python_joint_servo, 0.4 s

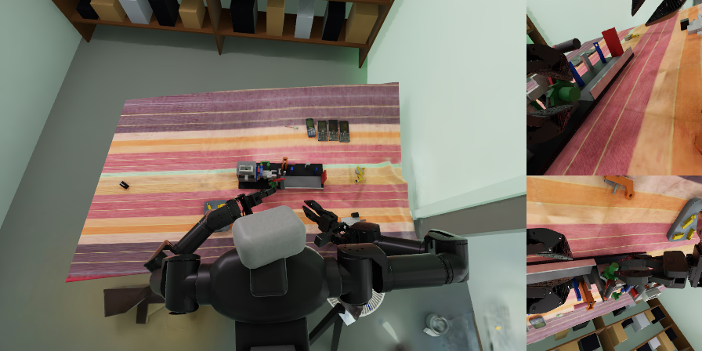R joints -26 -87 93 -131 10 7 -28, 276 -189 117, 68 56 -47, 65 -17 74, 26. L joints -5 35 -41 -109 -87 -21 -24, 369 -41 73, 45 -69 -57, 5 66 -75, 36. Camera 66 0 1286, 30 0 -96, -5 -100 -2
right.servo_j([-0.454, -1.521, 1.621, -2.281, 0.177, 0.131, -0.493])
right.gripper.move(0.026)
left.servo_j([-0.080, 0.602, -0.720, -1.910, -1.526, -0.366, -0.420])
left.gripper.move(0.036)

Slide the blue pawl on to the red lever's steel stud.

right.servo_j([-0.451, -1.582, 1.625, -2.288, 0.157, 0.091, -0.471])
right.gripper.move(0.027)
left.servo_j([-0.058, 0.636, -0.704, -1.952, -1.510, -0.364, -0.428])
left.gripper.move(0.037)
